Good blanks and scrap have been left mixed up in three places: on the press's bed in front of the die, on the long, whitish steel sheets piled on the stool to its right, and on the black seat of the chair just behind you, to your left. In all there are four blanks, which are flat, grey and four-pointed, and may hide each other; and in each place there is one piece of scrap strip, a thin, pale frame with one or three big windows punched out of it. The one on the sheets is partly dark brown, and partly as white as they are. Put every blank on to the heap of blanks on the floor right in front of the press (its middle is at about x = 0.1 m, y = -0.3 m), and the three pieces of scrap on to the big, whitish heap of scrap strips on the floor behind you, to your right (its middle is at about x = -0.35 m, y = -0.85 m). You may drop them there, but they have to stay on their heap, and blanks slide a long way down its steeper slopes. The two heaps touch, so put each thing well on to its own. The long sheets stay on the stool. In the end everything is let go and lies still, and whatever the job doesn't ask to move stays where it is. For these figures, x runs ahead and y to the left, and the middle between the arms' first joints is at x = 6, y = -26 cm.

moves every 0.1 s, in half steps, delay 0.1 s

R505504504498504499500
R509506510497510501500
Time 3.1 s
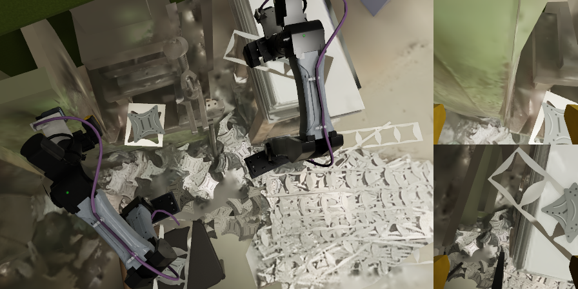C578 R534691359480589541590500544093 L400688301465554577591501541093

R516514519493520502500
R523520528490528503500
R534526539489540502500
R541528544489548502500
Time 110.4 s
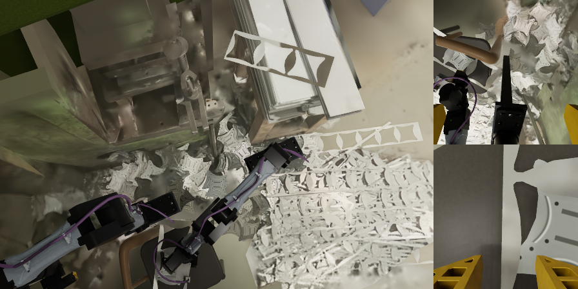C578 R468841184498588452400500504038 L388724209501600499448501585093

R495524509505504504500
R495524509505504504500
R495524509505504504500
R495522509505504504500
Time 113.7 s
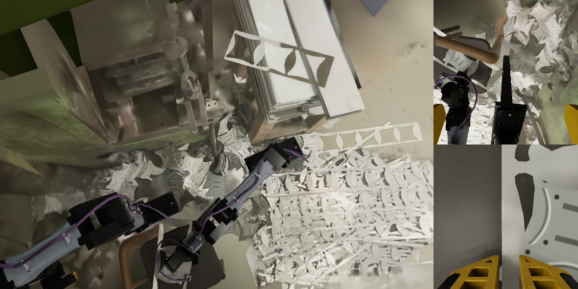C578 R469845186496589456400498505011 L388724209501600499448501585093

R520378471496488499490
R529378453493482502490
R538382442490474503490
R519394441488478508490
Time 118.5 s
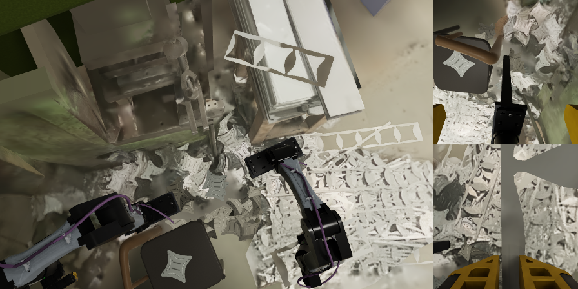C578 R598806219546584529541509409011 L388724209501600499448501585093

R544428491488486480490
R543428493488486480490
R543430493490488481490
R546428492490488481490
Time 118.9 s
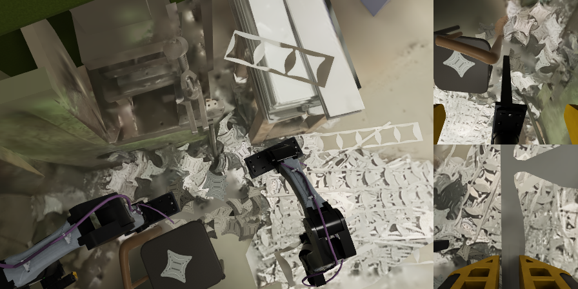C578 R601805220545584530545508411011 L388724209501600499448501585093

R540430490490490481490
R536430486490492481490
R531432480488494480490
R529432479488494480490
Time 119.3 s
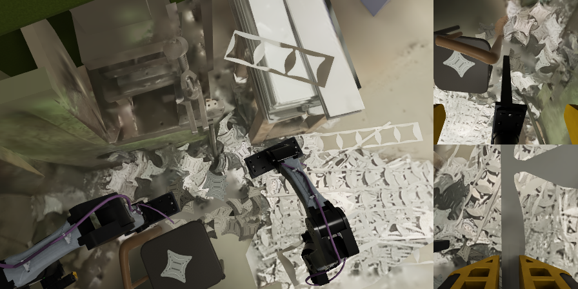C578 R602805222544584532547508412011 L388724209501600499448501585093

R529432479488494480490
R529432479490496481490
R527438480489496483490
R520452486492498488490
R513472494497498492490
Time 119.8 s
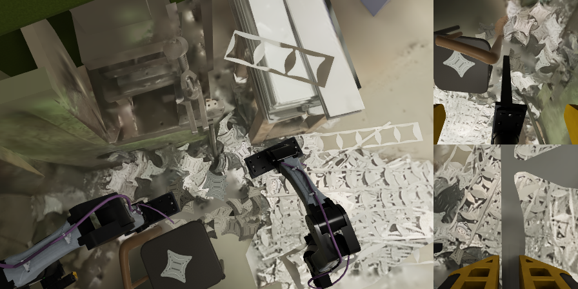C578 R605799219549582529549502413011 L388724209501600499448501585093

R506490500
hold
hold
hold
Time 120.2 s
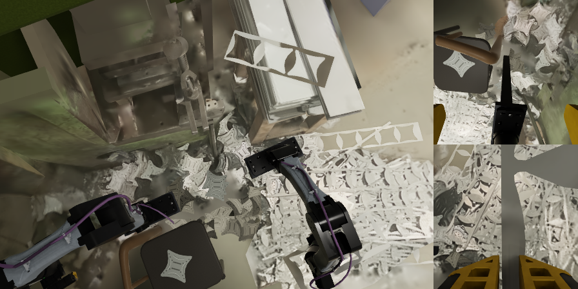C578 R606796219551581529550500413011 L388724209501600499448501585093

hold
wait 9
R499502497499500502540
R499500497499500502540
R496500499499502502537
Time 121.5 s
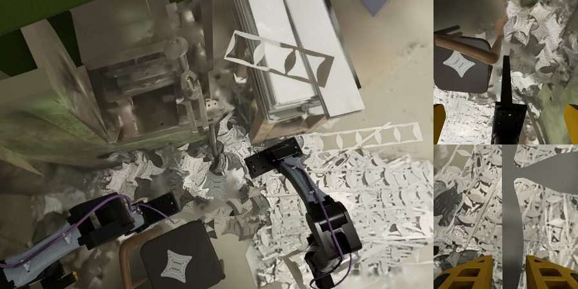C578 R606796219551581529550500413035 L388724209501600499448501585093

R494498500501502503511
R485492501503506503505
R478488502505512504500
R463476507510520506500
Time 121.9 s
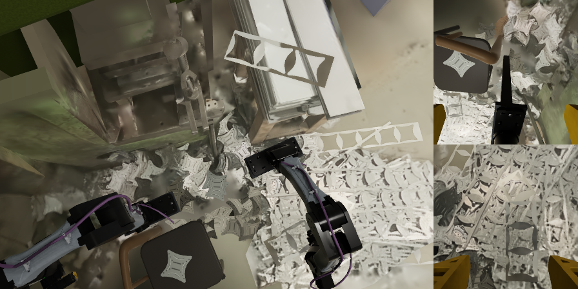C578 R606796219551581529550500413059 L388724209501600499448501585093

R448464512516528508500
R432452514519536512500
R426448519523540513500
R426450525525542514500
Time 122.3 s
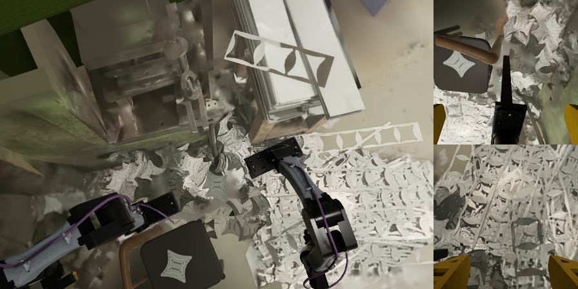C578 R602792219552581527542504409059 L388724209501600499448501585093

R429456528527540515500
R446470528524530511500
R451476528521526512500
R454480529519524512500
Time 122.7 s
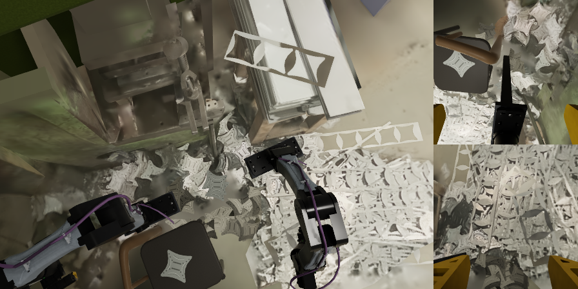C578 R592784221554580524523514404059 L388724209501600499448501585093

R454478529519524512500
R456480524517522511500
R466488521513516510500
R468492522513514510500
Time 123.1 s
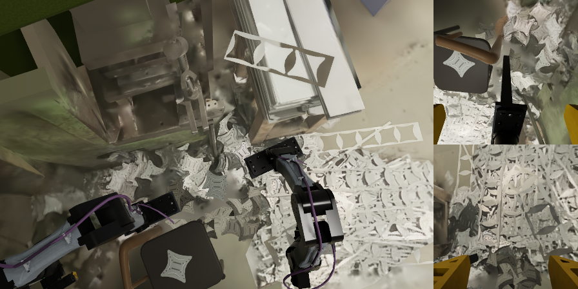C578 R588780222555580524514519403059 L388724209501600499448501585093

R469492524513514510500
R468490522511514511500
R466488521511514511500
R468488522511514511500
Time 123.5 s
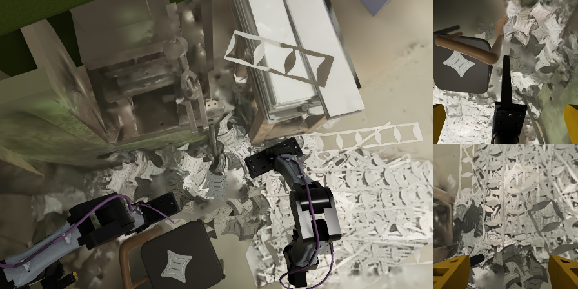C578 R586779223555580524509522403059 L388724209501600499448501585093

R469490520512514509500
R473496520510510508500
R478498519508508507500
R482500519508506507500
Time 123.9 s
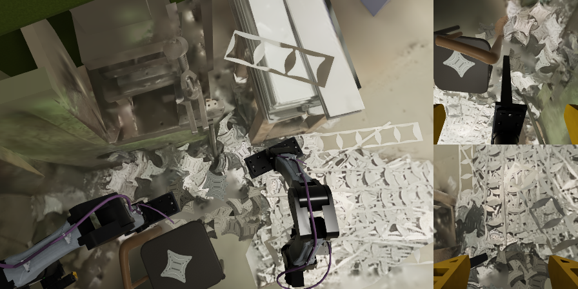C578 R585778224555580523505524403059 L388724209501600499448501585093

R483500517508506507500
R483500515506506507500
R483500515506504507500
R484500513506504507500
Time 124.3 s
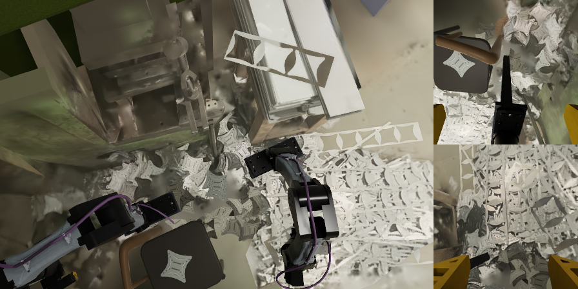C578 R584778225555580523504525403059 L388724209501600499448501585093

R489500506505502504500
R493500506
R499500504
hold
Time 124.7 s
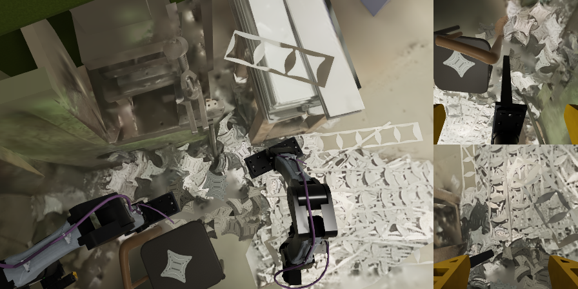C578 R582777226553581524502527404059 L388724209501600499448501585093

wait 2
R492494503502506501500 L509510493501498498500
R484488507504510501500 L517520485503494499500
R469478514507520505500 L525530480503492497500
R457470516510528506500 L526536476505492498500
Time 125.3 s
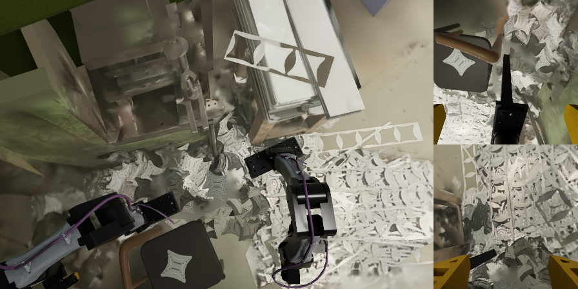C578 R581776227554581524499529404059 L390726208502600500446501584093

R446460524516536508500 L523536475502494501500
R438456527520542510500 L521536474504494501500
R458470525519530507500 L511526483
R458470531521532508500 L511524483501498503500
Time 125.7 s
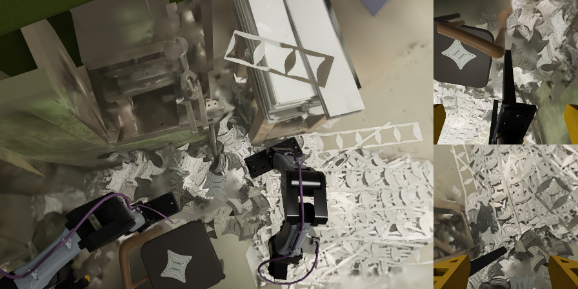C578 R573771229555582518482533407059 L395730205504600502441501581093

R454470536522536509500 L513530484503498503500
R442462544524544509500 L521538480504494501500
R436456544524548511500 L521538478504494501500
R441458548524548509500 L519538478504494501500
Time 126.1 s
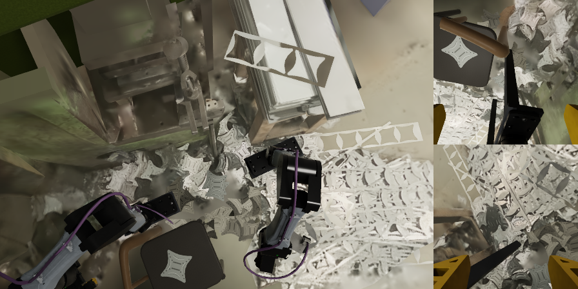C578 R564764233554583513459540418059 L399734202505600503438501578093

R446462552526548510500 L519540478506494502500
R447464554527548508500 L521542480506494502500
R447466554527548508500 L521544480506496500500
R450466556525548508500 L520544482506496502500
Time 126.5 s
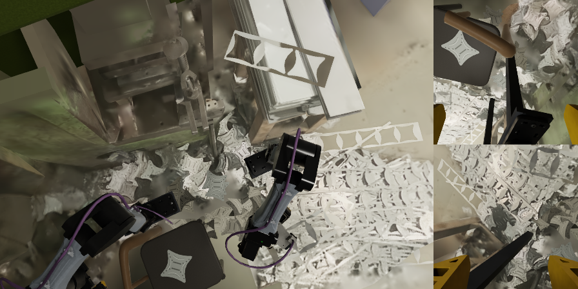C578 R554756240553585506437544436059 L403739198506600505434500575093

R452468558525548508500 L520544482506496502500
R455470560525548508500 L522544483506494502500
R458470559525548508500 L522544483506494502500
R460472559525548508500 L522546483506494502500
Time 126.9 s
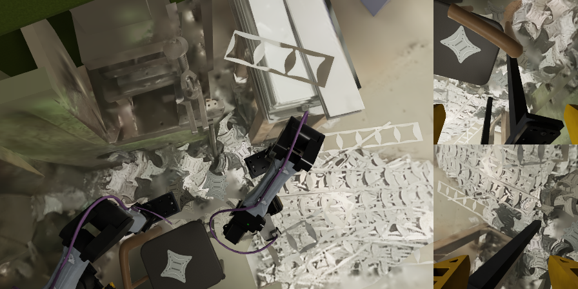C578 R545750247549587499420545460059 L408745195506600507430499572093

R461472562525546508500 L521546485506496502500
R463474563523548507500 L521546485506496502500
R465474564524548505500 L523544485504496501500
R469476563521548506500 L523544485504494501500
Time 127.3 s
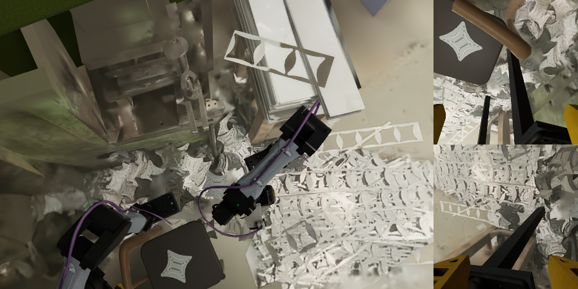C578 R538745255544590494410543488059 L412750192506599509427498568093

R469476563521546506500 L525544486504494501500
R472476562521546506500 L525546486504494501500
R474476563521546506500 L527546487504494501500
R474474563521548506500 L526546489504496501500
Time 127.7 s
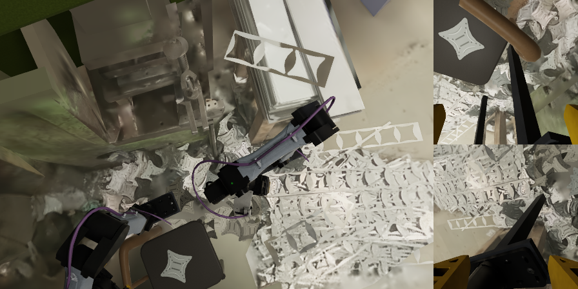C578 R533742264538592490410539517059 L417756190506599511424497564093

R472472562519548507500 L526546489504496501500
R472472562518548509500 L528548489502496501500
R471472559517546511500 L528548489502494501500
R474472561518546509500 L530548490502494501500
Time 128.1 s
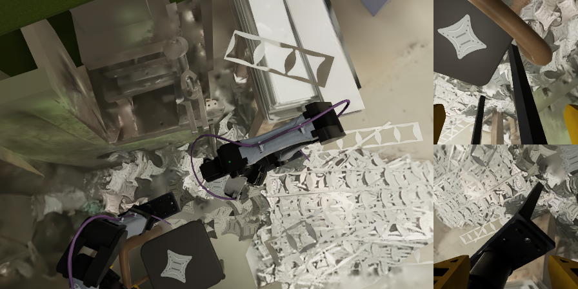C578 R529738274532594488417534545059 L421762188505599512421497561093

R474472561518546509500 L530546490502494501500
R478472562518546509500 L530548490503496499500
R480474563518546509500 L529546492503496499500
R484474564518546509500 L529548492501496498500
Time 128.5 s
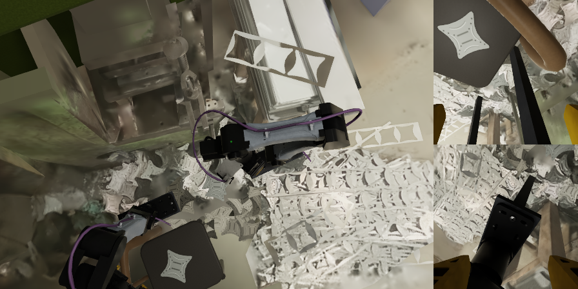C578 R526735283525596487432527568059 L425767186504599514418496557093

R484474564519548507500 L532548495501494498500
R485474565519548507500 L532548495501494498500
R487476568519546507500 L533548493501494498500
R488476568519546505500 L532548495501496498500
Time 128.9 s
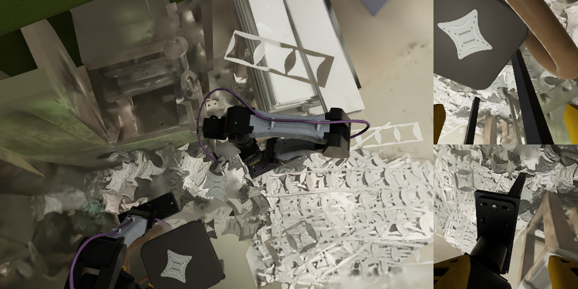C578 R525732291519597487451521584059 L429773185504599514416495553093

R490476569519546505500 L534550496501496498500
R492476570518548503500 L533550498501496498500
R495478573518548503500 L532550500501496498500
R497480574519548501500 L530550499499496497500
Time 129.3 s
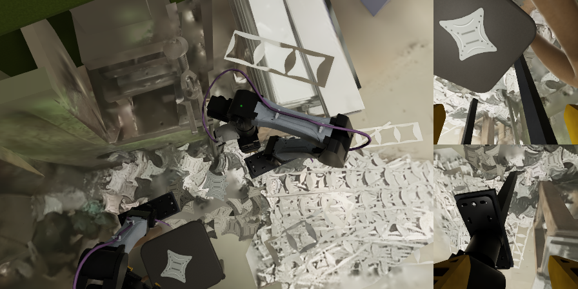C578 R525729302513599489479513597059 L434780183503599514413495549093

R499482575517548500500 L530550501500494496500
R500486577516548498500 L530550501500494496500
R503486581516548498500 L532550502501494498500
R505488581516548498500 L532550502501494498500
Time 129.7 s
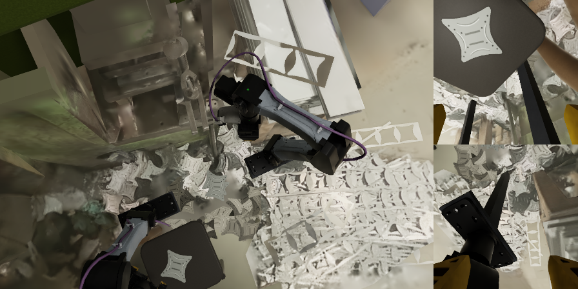C578 R527727311511599492508508599059 L438786182503599514411496545093

R505488586518548498500 L531552503499496497500
R506492588518550498500 L526552504499496497500
R507494593518550498500 L526552504499496497500
R509496598520550499500 L526552504499494497500
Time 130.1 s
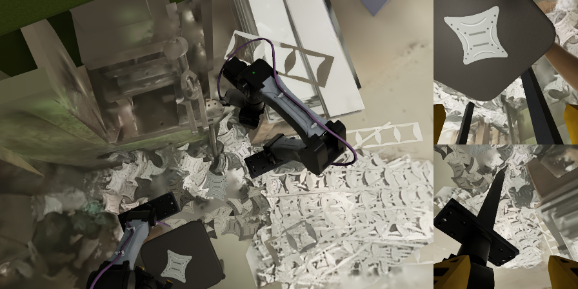C578 R531726321511599491535504593059 L442793182502599513409496542093

R511498603522550500500 L526552506
R514500606523550500500 L526552506499496497500
R517502610522550498500 L524552505499496497500
R523506612522550498500 L525552503497494497500
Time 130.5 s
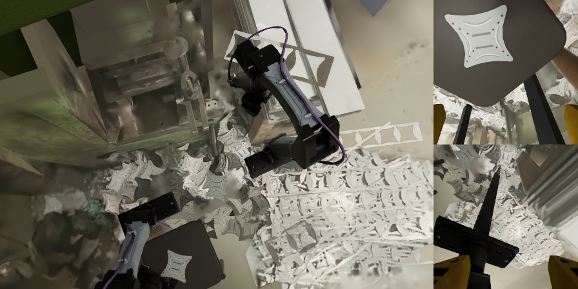C578 R534726330511599491558501582059 L445799182502599513408497538093

R527508613522550498500 L523552502497494497500
R534510612522552498500 L523552500494494498500
R536510613524552499500 L523552500494494498500
R539510614525552497500 L524552499494496498500
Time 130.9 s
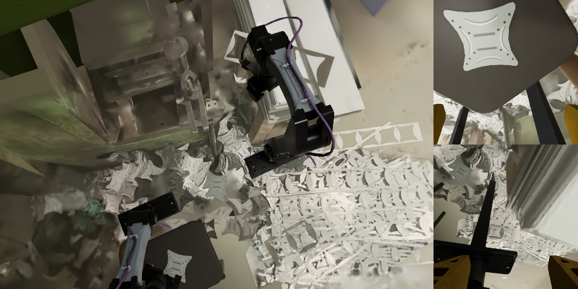C578 R541728342510599492580497559059 L448807183502599512406497534093

R544512614523552496500 L522554498494496498500
R548514615523552496500 L520554497494496498500
R550516614523554496500 L521552491493496497500
R554518611523554496500 L521552491493496497500
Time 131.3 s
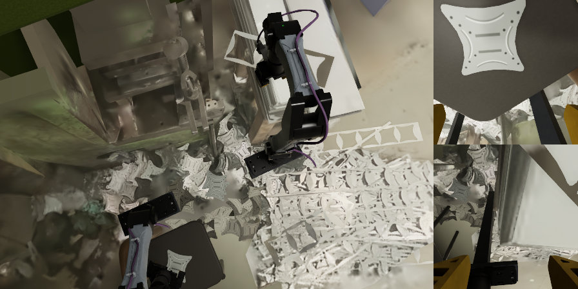C578 R548730354509599493594494534059 L450815184501599512405498531093

R555520612523554496500 L520552493493496497500
R557522608521554495500 L519554495494496498500
R553524602521550495500 L516550498494496498500
R540520586519538496500 L512538496494498498500
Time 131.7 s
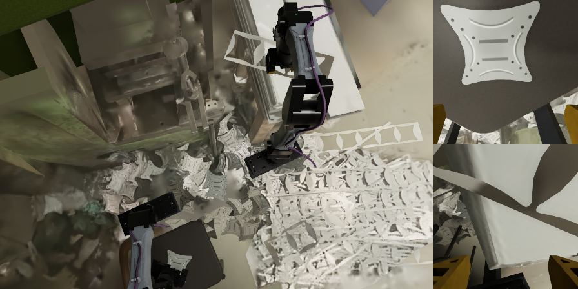C578 R556732364508600495600493506059 L453822184501600509404499528093

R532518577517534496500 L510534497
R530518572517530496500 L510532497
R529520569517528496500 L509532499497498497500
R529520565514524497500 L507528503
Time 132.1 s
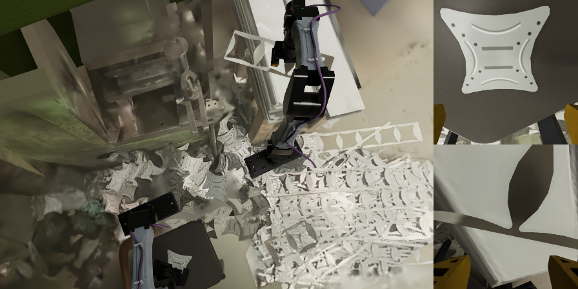C578 R560734370507600495599492490059 L453826183502600507404499527093

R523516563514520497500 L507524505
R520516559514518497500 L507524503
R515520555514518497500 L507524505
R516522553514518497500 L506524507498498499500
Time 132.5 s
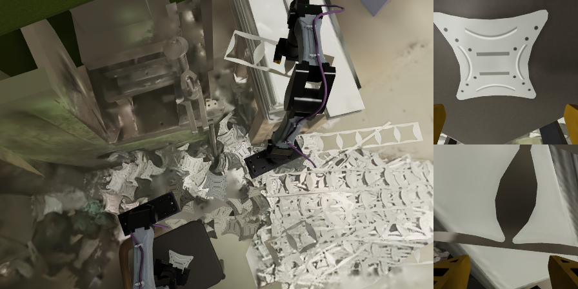C578 R563736373507600496598492480059 L454829183502600507404500527093

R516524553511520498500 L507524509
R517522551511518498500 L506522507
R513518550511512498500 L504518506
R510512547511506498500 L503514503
